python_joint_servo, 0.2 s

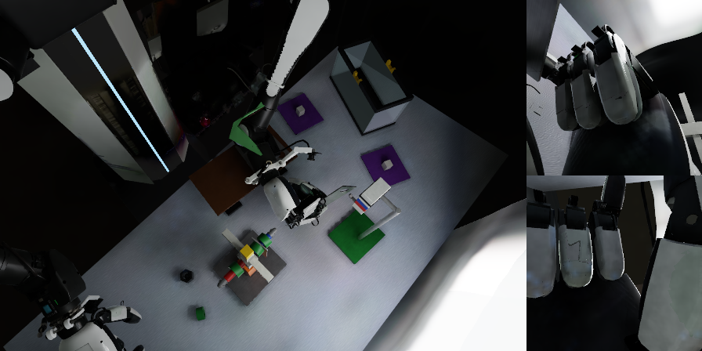R joints -68 -43 47 66 55 -61, 410 -292 74, 35 69 -63, -89 45 0, 43, tips 39 102 69, 40 34 75, 23 74 8, 39 72 -5, 53 72 -17. L joints 50 -79 57 134 66 1, 465 203 93, 50 43 -75, 78 -61 17, 1, tips 32 -86 67, 31 -58 69, 19 -74 9, 32 -73 -5, 47 -73 -20. Camera 541 -50 857, -27 23 -93, 65 76 0
right.servo_j([-1.186, -0.748, 0.822, 1.150, 0.956, -1.067])
right.gripper.move(0.043)
right.move_thumb(0.039, 0.102, 0.069)
right.move_index(0.040, 0.034, 0.075)
right.move_middle(0.023, 0.074, 0.008)
right.move_ring(0.039, 0.072, -0.005)
right.move_little(0.053, 0.072, -0.017)
left.servo_j([0.867, -1.372, 0.986, 2.338, 1.148, 0.016])
left.gripper.move(0.001)
left.move_thumb(0.032, -0.086, 0.067)
left.move_index(0.031, -0.058, 0.069)
left.move_middle(0.019, -0.074, 0.009)
left.move_ring(0.032, -0.073, -0.005)
left.move_little(0.047, -0.073, -0.020)

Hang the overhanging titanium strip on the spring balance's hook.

right.gripper.move(0.048)
right.move_thumb(0.039, 0.101, 0.069)
left.servo_j([0.857, -1.377, 1.005, 2.336, 1.136, 0.021])
left.gripper.move(0.000)
